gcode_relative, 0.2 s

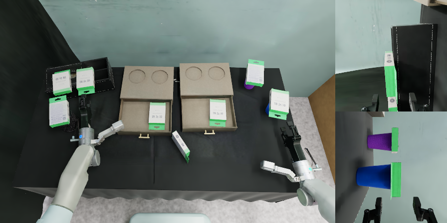R 498 -436 93, 99 17 0, 0 1 100, 49. L 582 390 101, 97 23 -1, -1 1 -100, 50. Camera 150 4 916, 44 4 -90, 5 -100 -2

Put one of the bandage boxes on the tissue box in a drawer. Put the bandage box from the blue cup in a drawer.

T1 G91 G1 X12.8 Y1.8 Z-0.7 A0.6 B0.2 C-0.1 S49.6
T2 G91 G1 X12.9 Y3.0 Z0.4 A-0.3 B-0.3 C0.1 S49.6
